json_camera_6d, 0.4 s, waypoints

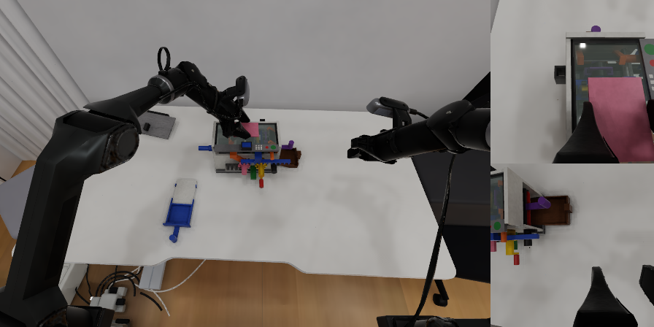R 280 -23 587, -25 16 96, 96 14 23, 39. L 2 -104 691, 65 41 64, 0 84 -54, 51. Camera 684, 0 -54 -84
{"right": {"position": [0.280, -0.023, 0.587], "rotation": [0.102, -0.977, 0.188, 0.963, 0.144, 0.226], "gripper": 0.039}, "left": {"position": [0.002, -0.104, 0.691], "rotation": [0.762, -0.352, -0.543, 0.002, 0.840, -0.543], "gripper": 0.051}}

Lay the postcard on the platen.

{"right": {"position": [0.280, -0.023, 0.587], "rotation": [0.104, -0.977, 0.188, 0.963, 0.146, 0.226], "gripper": 0.038}, "left": {"position": [0.004, -0.095, 0.701], "rotation": [0.762, -0.351, -0.544, 0.000, 0.840, -0.542], "gripper": 0.046}}
